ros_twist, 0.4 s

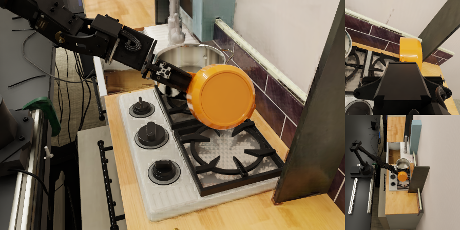R 322 -106 131, 83 -31 -45, -7 -88 47, 4. Camera 226 -456 356, 18 77 -62, 97 -26 -4

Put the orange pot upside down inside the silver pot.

twist: {linear: {x: 0.005, y: 0.092, z: 0.060}, angular: {x: -0.28, y: 0.29, z: 0.60}}
gripper: {position: 0.000}
